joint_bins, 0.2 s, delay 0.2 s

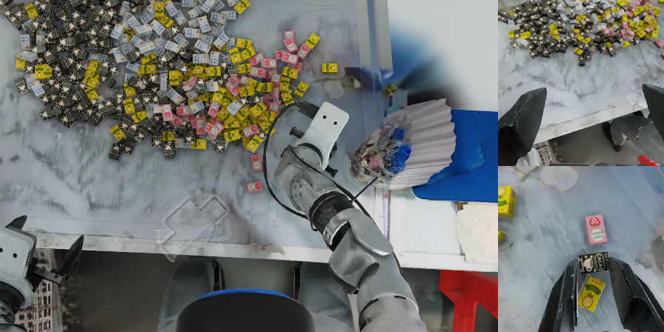R joints -45 -4 50 60 85 -1 -50, 335 -131 16, 46 -36 -81, -54 -84 6, 25. L joints 19 19 56 -35 4 41 -81, 168 285 197, 76 -31 -58, -36 -93 2, 82. Camera 97 5 1076, 18 0 -98, -2 -100 0

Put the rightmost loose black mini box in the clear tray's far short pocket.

130 123 128 115 128 130 121 55 128 128 128 128 128 128 128 255
